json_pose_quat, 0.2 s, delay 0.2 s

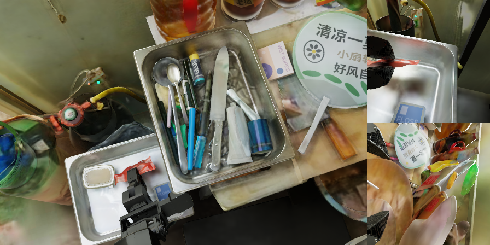R 267 -438 278, 75 32 -58, 39 -92 -2, 92. L 337 378 -223, 69 0 -72, -71 -21 -68, 9. Camera 167 290 757, 27 -8 -96, -24 -97 1
{"right": {"position": [0.267, -0.438, 0.278], "rotation": [0.098, -0.873, -0.171, -0.447], "gripper": 0.092}, "left": {"position": [0.337, 0.378, -0.223], "rotation": [0.233, -0.722, 0.583, -0.291], "gripper": 0.009}}

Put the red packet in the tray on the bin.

{"left": {"position": [0.361, 0.368, -0.255], "rotation": [0.232, -0.723, 0.583, -0.290], "gripper": 0.000}}
